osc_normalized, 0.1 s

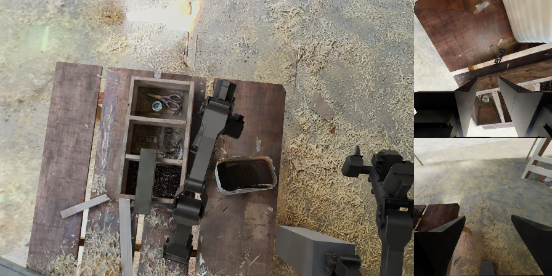R 351 -262 294, 77 -1 -64, -2 -100 -1, 86. L 407 191 163, 7 4 -100, -95 31 -5, 37. Camera 186 195 1480, 13 1 -99, 10 -100 1

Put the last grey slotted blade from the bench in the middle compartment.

[0.000, 0.000, 0.000, 0.000, 0.000, 0.000, -1.00, -0.072, 0.009, -0.203, 0.026, 0.183, 0.001, 0.16]
